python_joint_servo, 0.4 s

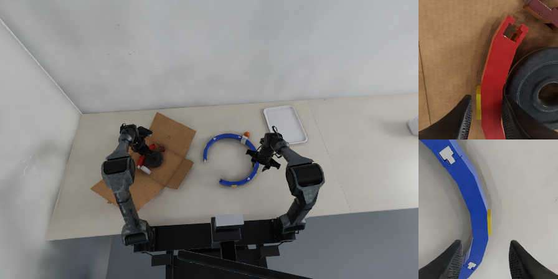R joints 6 104 -60 9 58 33, 283 -246 75, -15 9 -98, -54 -84 0, 44. L joints 5 125 -88 0 56 40, 419 345 39, 1 0 -100, -55 -84 0, 28. Camera -99 27 1070, 49 -3 -87, -7 -100 0
right.servo_j([0.096, 1.806, -1.044, 0.156, 1.016, 0.572])
right.gripper.move(0.044)
left.servo_j([0.093, 2.182, -1.536, -0.002, 0.983, 0.699])
left.gripper.move(0.028)

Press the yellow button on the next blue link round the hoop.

right.gripper.move(0.045)
left.servo_j([0.094, 2.140, -1.596, -0.009, 1.092, 0.705])
left.gripper.move(0.027)
